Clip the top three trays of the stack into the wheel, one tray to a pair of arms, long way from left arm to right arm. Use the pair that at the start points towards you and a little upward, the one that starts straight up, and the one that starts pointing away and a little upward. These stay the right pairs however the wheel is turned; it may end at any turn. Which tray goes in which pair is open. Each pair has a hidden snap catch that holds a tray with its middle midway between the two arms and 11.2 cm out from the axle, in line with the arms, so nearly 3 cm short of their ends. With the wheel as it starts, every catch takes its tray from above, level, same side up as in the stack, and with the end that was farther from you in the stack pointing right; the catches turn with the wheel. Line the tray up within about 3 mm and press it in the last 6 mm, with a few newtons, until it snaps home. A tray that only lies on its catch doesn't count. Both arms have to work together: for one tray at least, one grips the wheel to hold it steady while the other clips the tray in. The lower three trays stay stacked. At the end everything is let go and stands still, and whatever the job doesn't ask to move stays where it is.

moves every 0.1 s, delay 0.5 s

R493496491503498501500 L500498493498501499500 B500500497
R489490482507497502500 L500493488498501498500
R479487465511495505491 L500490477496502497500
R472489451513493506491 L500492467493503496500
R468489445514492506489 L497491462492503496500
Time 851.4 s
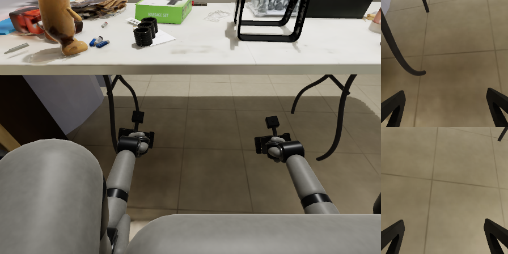C546 R585658381512568572598481501089e574603263 L443653386486565575598521501089e455602268

R468488446514492506495e493503431 L497490463492503496500
R467485448514492507491e492498436 L499490464493504496495
R466484449514491507494 L500490465493504496495
R468484449514491506490 L500490464492504496495
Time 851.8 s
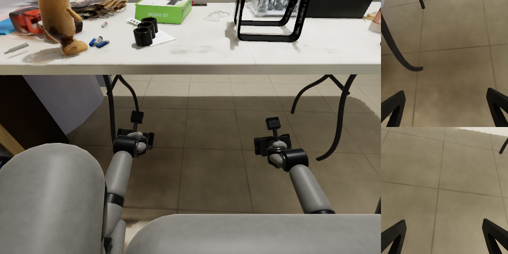C546 R577649372504556583599486505079e574606249 L444649378491570571598517496089e452602262

R467483449514491507494 L500490464492503496500
R465483449515491507490 L500489464493503496500
R464482449515490507494e518478466 L501490464493504496500
R467485455512491506492e525479478 L501492469494504497500
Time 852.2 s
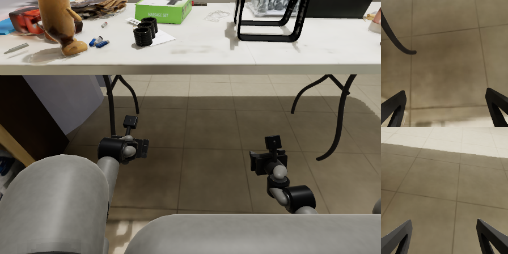C546 R563641353490536593599493513068e572606225 L444645364498577563599511490084e446603252

R475487462510493504500 L500493474494503498500
R486489475508498503500 L501495481496502498500
R489494480505499502500e516491498 L501494487498501498500
R496497489e517494503 L501497493
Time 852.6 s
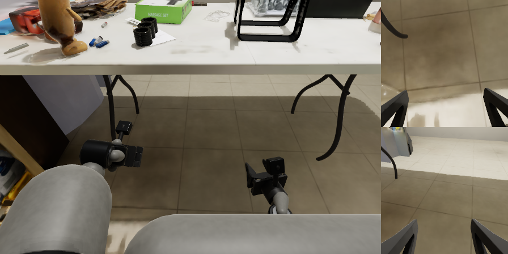C546 R548633333474511596597499526055e573600207 L444641348506584554599503484082e441601244

R501500495 L501498498e494497499
R504498501 Le494497501
R505498501 L496498501
R505498501 L495498503
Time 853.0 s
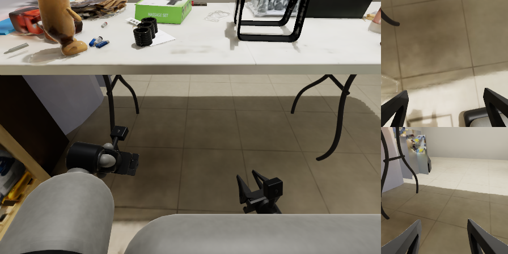C546 R541628324469501595595501531051e578596203 L444639341509587549598500482082e439600240

R505498501 L496498503
R503498500 L498499502
R502499500
hold
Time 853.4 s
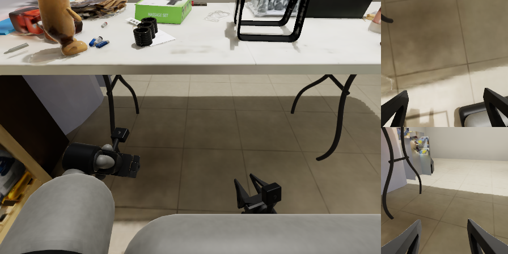C546 R540629322468501595595501532051e581595203 L445639340511587548598498481082e438599239

hold
R501493500e501493501 L500493500e499493501
R500486500e501486501 L500486500e499486501
R500480500e500480500 L501480500e499480501
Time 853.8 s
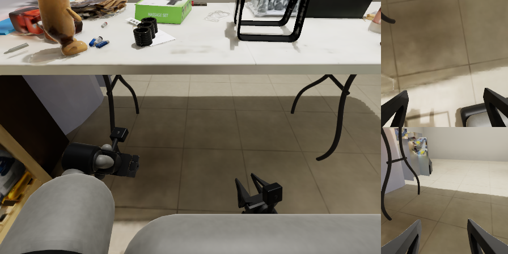C546 R541628323469500595595500531051e581594203 L444639340510587548598498482082e438599239

R500478501e499478500 L501477500e500478501
R500478500e500478500 L501477500e500477501
R500477500e500478500 L501477500e500478501
R500477500e500478500 L501477500e500478501
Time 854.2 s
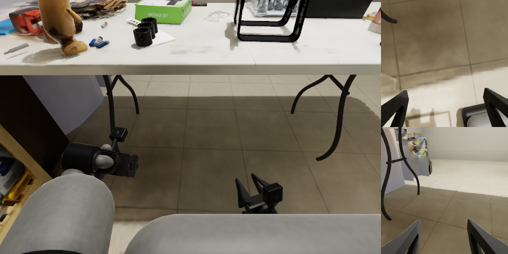C546 R541626322469501595595500531051e581592203 L444637340510587549598499482082e438597239

R500478500e499478500 L501478500e500478500
R500478500e499477500 L501478499e500477500
R500478500e500477500 L501478499e500477500
R500478500e500478500 L501477500e500477501
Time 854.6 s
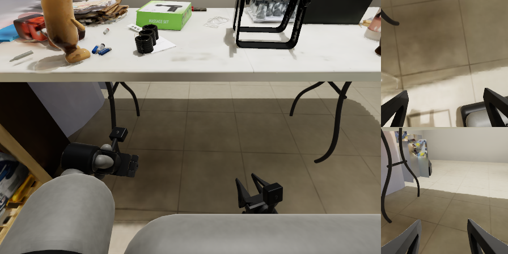C546 R544626326469500595595500531051e584593207 L447637344510587549598499482082e441597243

R500478500e500478500 L501477500e500478501
R500479500e499478500 L502478500e500478501
R500479500e499478500 L502478500e500478501
R500478500e499478500 L502478500e500478501
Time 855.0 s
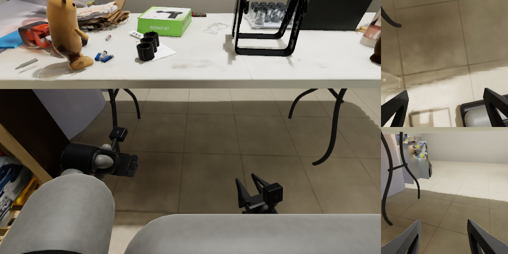C546 R540627324469500595595500531051e580593205 L443637342509587549598499482082e437598241

R500478500e500477500 L502478499e500477500
R500479500e500477500 L502478499e501477500
R500478500e499477500 L502478499e501478500
R500477500e499478500 L502478499e500478501
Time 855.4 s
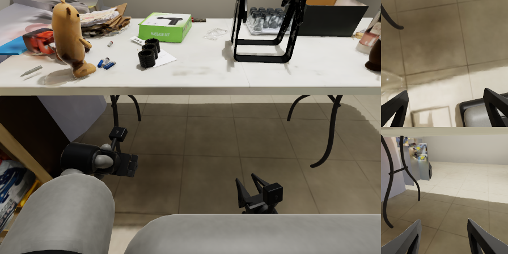C545 R542622326468500595595500532051e583589207 L444633343509587549599499483082e439593242

R500478500e500478500 L502478499e500478501
R500479500e500478500 L502478500e500478501
R500479500e499478500 L502477500e500478501
R500479500e499478500 L502478499e500478501
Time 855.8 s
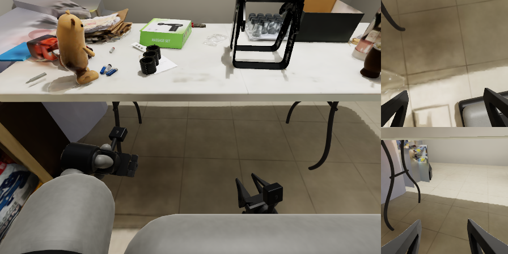C546 R542629326469500595595500531051e582596206 L444640343509587549598500482082e438600242

R500479499e499477500 L502478499e501478501
R500479500e500477500 L503478500e500477501
R500478500e499477500 L503477500e500477501
R500478500e499478500 L502478499e500478501
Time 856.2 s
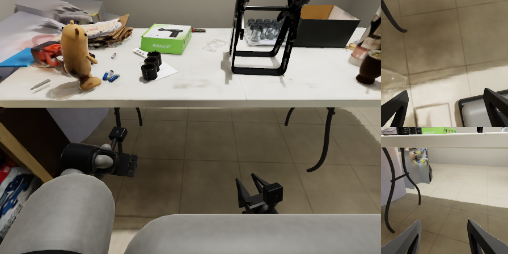C546 R537629321469500595595500531051e577596202 L439640339509587549598500482082e433600238

R500478500e499478500 L502478499e500478500
R500479500e500478500 L502478500e500478501
R500479500e499478500 L502477500e500478501
R500479500e499478500 L502478500e501478501
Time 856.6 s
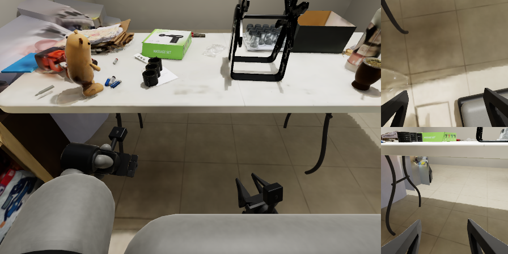C545 R537624326470500595595500530051e576591206 L439635344509587549598500482082e433595243

R500479500e499478500 L502478499e501478501
R499478500e500477500 L503477500e500478501
R499478500e500477500 L503478499e500477501
R500479500e499478500 L503478499e500478501
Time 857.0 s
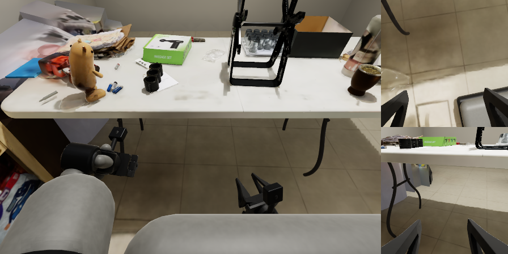C546 R541628322469500595595500531051e582594204 L443639340509587549598500483082e438599239

R500479500e499478500 L503478499e501478501
R500479500e499478500 L502477500e500478501
R500478500e500477500 L502477500e500477501
R499478500e500477500 L502477500e500478501
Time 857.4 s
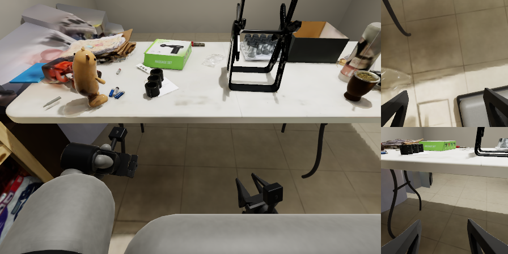C546 R540627322470500595595500530051e579594203 L442638340509587549598500482082e436598239

R499478500e499478500 L502477500e500478501
R500478500e499478500 L502478500e501478501
R500478500e499478500 L502478499e501478501
R499478500e500477500 L502478499e501478500
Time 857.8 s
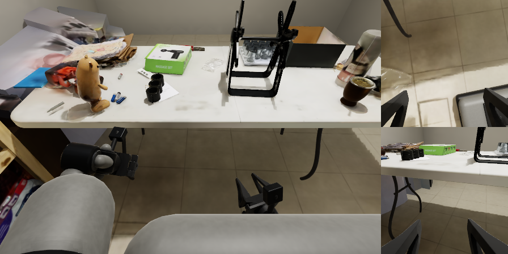C546 R542627321470500595595500530051e581594201 L445638340510587549598499481082e438598238

R500479500e500478500 L503478499e500478501
R500478500e499478500 L503477500e500477501
R500479500e499478500 L503477500e500478501
R500479500e499477500 L503478499e501478501
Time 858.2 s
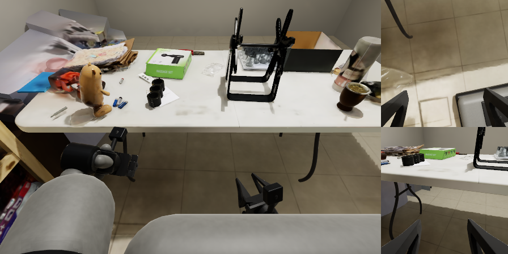C546 R537624328468500595595500532051e578590210 L439634345509587549599500483082e434595244

R499478500e500477500 L502478499e501478500
R499478500e500477500 L503477500e500478501
R500478500e499478500 L503477500e500478501
R500478500e499478500 L503478499e500478501
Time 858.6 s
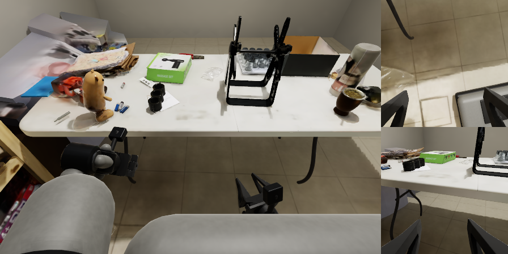C547 R541632322467500594594500533051e584598204 L443643337508587549599499485082e439603236

R500478500e499478500 L503478499e501478500
R500479499e499477500 L502478500e501478501
R500479499e499478500 L502478500e500478501
R500479499e499478500 L503478499e500478501
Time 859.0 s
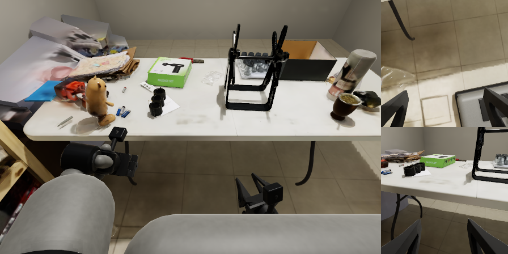C546 R537629325467500594594500533051e580596207 L439640341508587549599500484082e435600239

R500480499e499478500 L503478499e500478501
R500479500e499478500 L503478499e501478501
R500485500e499483500 L502483500e500484501
R500492499e499490500 L502490500e500491501
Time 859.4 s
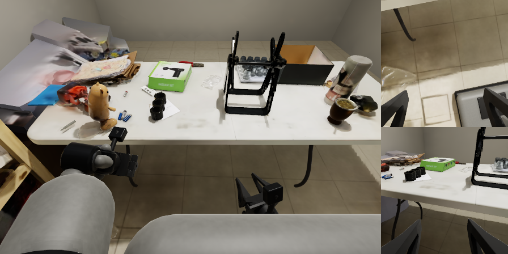C546 R540627322468500595595500532051e582594203 L442638338508587549599500484082e437598237

R500498499e499496500 L502496500e501496501
Re499498500 L503498499e501498500
Re499498500 L503499499e501498500
Re499498500 L502499499e501498500
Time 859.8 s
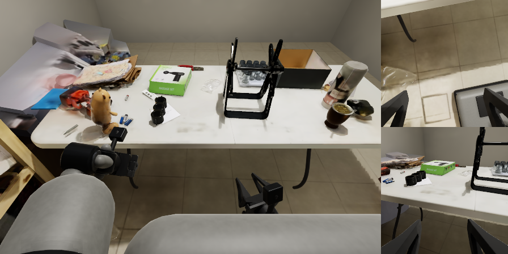C546 R540629322469500595595500531051e581596203 L442640339509587549599499483082e437601238

L502499499
L502499500
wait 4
L502498501e499498502
L508496505500503499500e497497506
L516494511501506498500e495495511
L523490517501508497500e492493518
L529487520501510497500e490490523
L536483523502512496500e488487527
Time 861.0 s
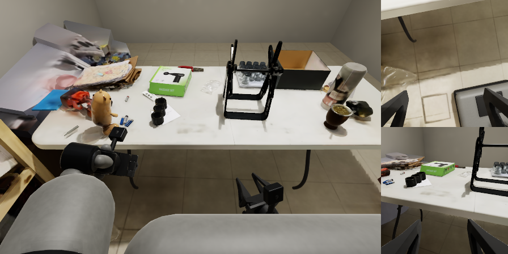C546 R541630322469500595595500531051e581597203 L444641339510587549598499482082e437601239

L538480524503513496500e486484530
L541480521502515497500e485480532
L542480517501516498500e484475535
L541479513499516498500e484470536
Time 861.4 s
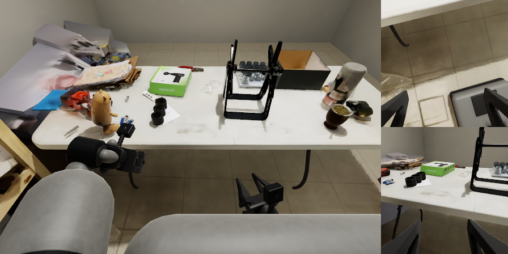C546 R541630322469500595595500531051e581597203 L453639343519586547596494472082e434599244

L536480508498516500500e484466536
L531482502498515501500e485461534
L526485496496514503500e485457531
L515489491495512505500e486452528
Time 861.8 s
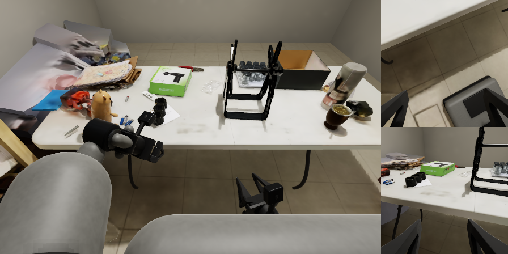C546 R541630322469500595595500531051e581597203 L474632350536584541586488450082e429591257

L505490489494510506500e487449524
L494492486493507508500e489446519
L483494484493504509500e490444514
L474493484493502510500e491442508
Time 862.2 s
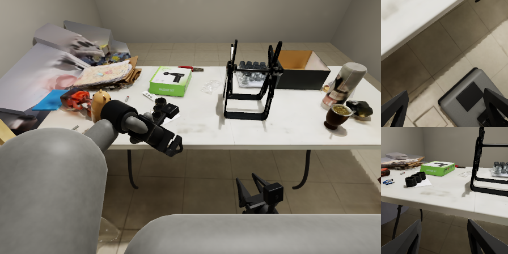C546 R541630322469500595595500531051e581597203 L487628348543586528574484435082e424579268

L462494484493498511500e493442502
L455492484494495512500e495444497
L450490484495493512500e496446491
L446489485495490511500e498448487
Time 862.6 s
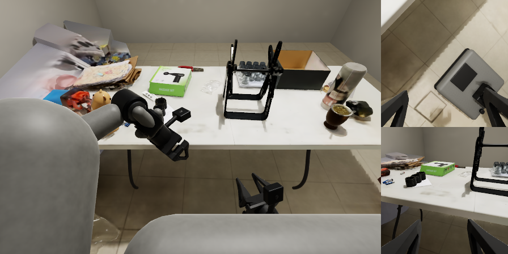C546 R541630322469500595595500531051e581597203 L488627340539592512566481427082e420560276

L443487485496488510500e499452482
L442484485498486510500e500455478
L444483484499485510500e501460476
L446483484500485509500e502465475
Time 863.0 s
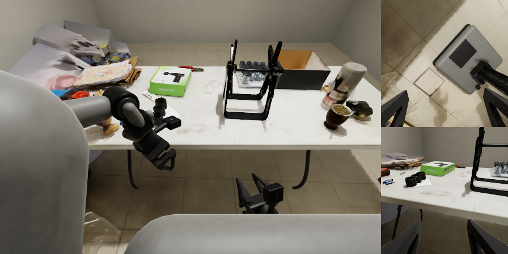C546 R541630322469500595595500531051e581597203 L471626328523597500573483434082e418537275

L449483485501485507500e502470474
L453483485501485506500e502474474
L458484487501486506500e503479476
L465486488502487505500e503483478
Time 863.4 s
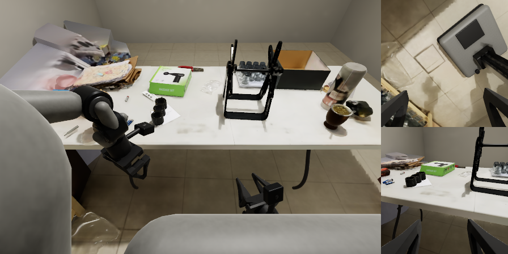C546 R541630322469500595595500531051e581597203 L452623320512599496584488447082e417523268

L471488490503489503500e502486480
L476490491502491503500e502489483
L482492495502493502500e501492488
L489495498502496501500e501495493
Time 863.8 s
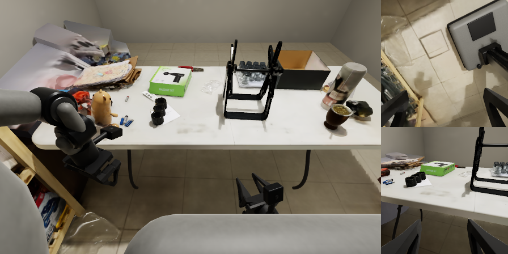C546 R541630322469500595595500531051e581597203 L435618311504600496593495464082e418513259

L494497500e500497496
L496498501
L498498502
L498498501
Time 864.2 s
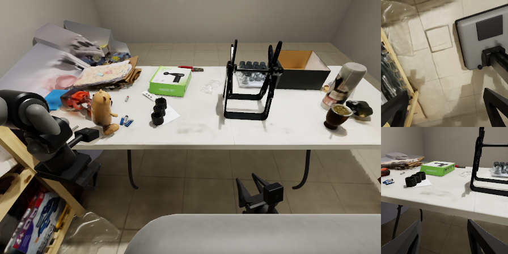C546 R541630322469500595595500531051e581597203 L426615307501600498597499476082e419508253

L498498501
L498498502
L499498502
hold
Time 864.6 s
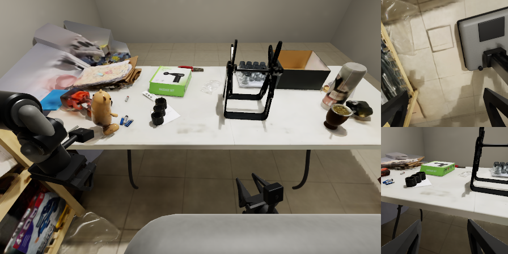C546 R541630322469500595595500531051e581597203 L425615307500600499597499477082e419508253

hold
B505500498
B510500495
B515500493
B518499492
B520499491
B520499492
B520499491
B520499491
B519499492
B519499492
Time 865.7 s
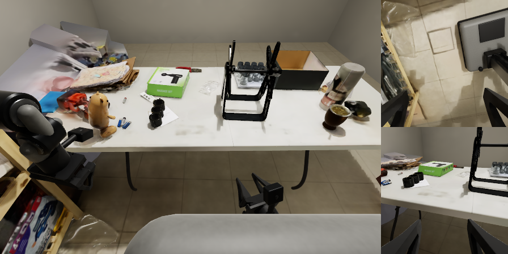C546 R541631324470500596596500530051e580597205 L425615311500600499597500476082e419508256

B519499492
B519499492
B519499491
B520499491
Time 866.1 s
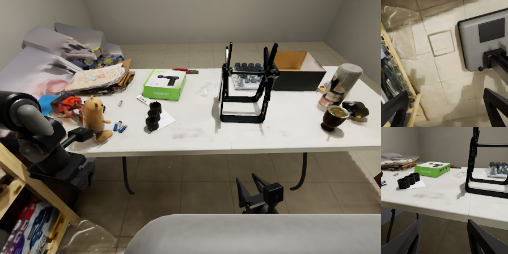C546 R542631325469500595595500531051e582597206 L426615310500600499597499477082e420508255

B520499491
B520499492
B520499492
B519499492
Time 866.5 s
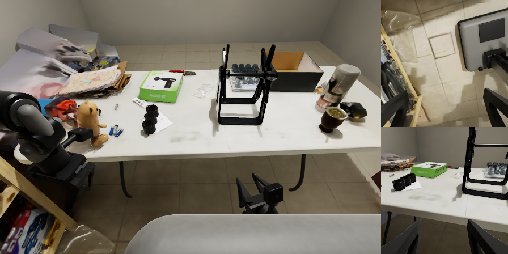C546 R539625327470500595595500530051e578591208 L423609313500600499597499476082e417502258

B519499492
B519499491
B519499491
B520499491
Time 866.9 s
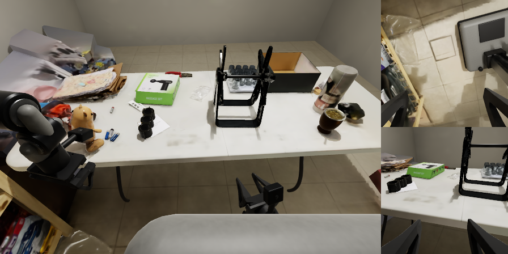C546 R545631322469500595595500531051e585598202 L429616307500600499597499477082e423509252

B520499492
B520499492
B520499492
B519499492
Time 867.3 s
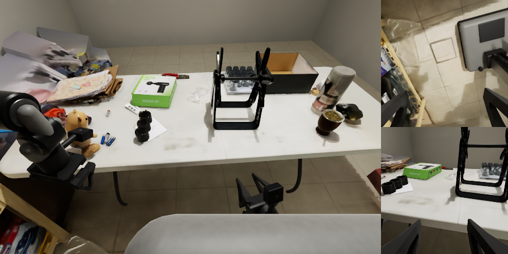C545 R542629326470500595595500530051e582596207 L426614312500600499597499476082e420507257

B519499492
B519499492
B519499491
B519499491
